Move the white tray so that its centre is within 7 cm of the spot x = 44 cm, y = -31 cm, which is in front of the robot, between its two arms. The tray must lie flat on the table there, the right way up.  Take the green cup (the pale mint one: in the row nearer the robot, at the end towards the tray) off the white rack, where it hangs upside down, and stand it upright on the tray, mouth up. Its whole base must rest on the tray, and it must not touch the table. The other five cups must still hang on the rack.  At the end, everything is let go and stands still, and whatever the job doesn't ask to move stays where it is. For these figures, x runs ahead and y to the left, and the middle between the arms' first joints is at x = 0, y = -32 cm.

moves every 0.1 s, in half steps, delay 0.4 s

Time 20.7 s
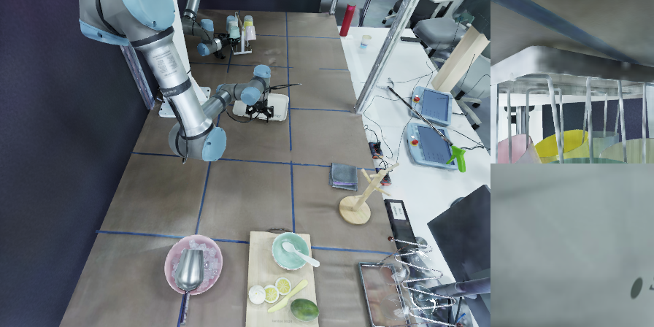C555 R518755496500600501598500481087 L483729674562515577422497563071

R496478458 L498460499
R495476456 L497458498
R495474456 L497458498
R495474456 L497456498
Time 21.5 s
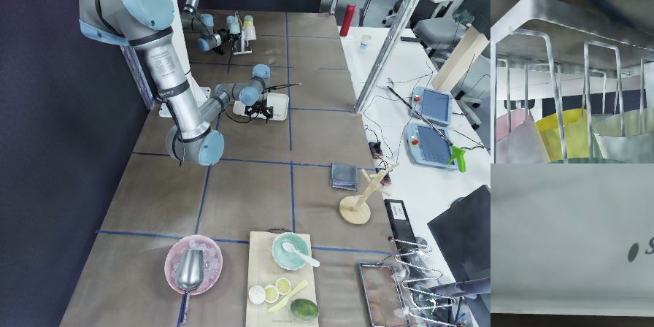C555 R517751490500600501598500481087 L483722675562514577422497563071

R497470460 L498456499
R495470462 L497458498
R495470462 L497458498
R495468462 L497458498
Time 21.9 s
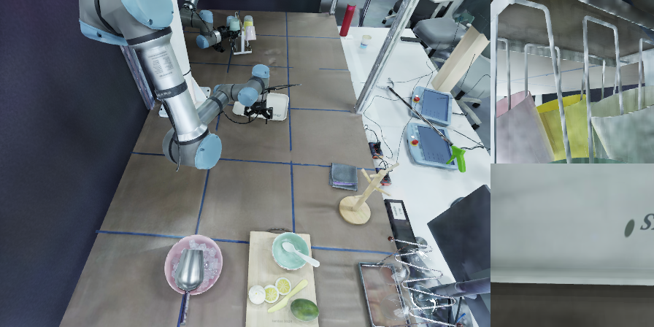C555 R516747485500600501598500481087 L483716675562514577422497563071

R495468462 L498458499
R495466462 L498456499
R496466465 L498458499
R497474473 L502464487498504499490
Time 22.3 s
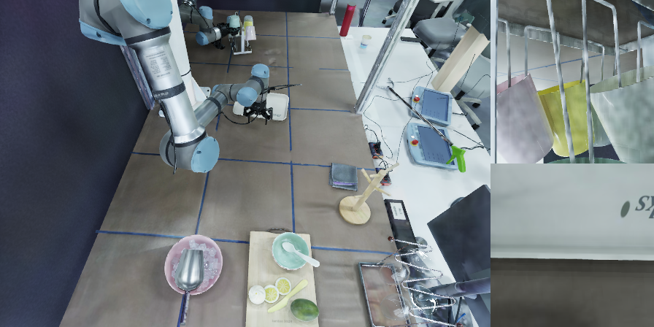C555 R515744481500600501598500481087 L483712675562514577422497563071

R499482482 L503472475500510497490
R501490488 L506478465500514497490
R502494494 L507482456501518496490
R502498497 L510484453501520496490
